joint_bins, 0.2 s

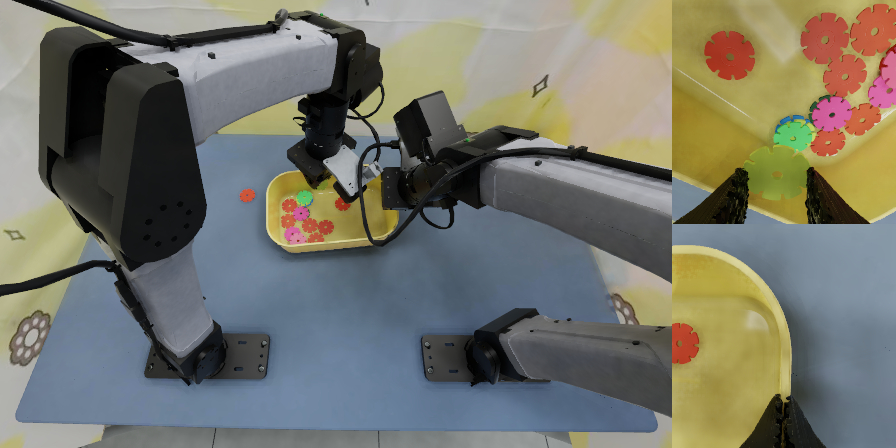R joints 26 79 45 -30 0 21, 278 -93 64, 39 19 -90, 11 -98 -16, 3. L joints -34 112 92 -74 -7 97, 302 50 87, 0 14 -99, -74 66 10, 31. Camera -13 7 538, 44 2 -90, 1 -100 -2

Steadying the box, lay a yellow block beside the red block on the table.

128 128 128 128 128 128 0 128 130 138 120 128 128 75
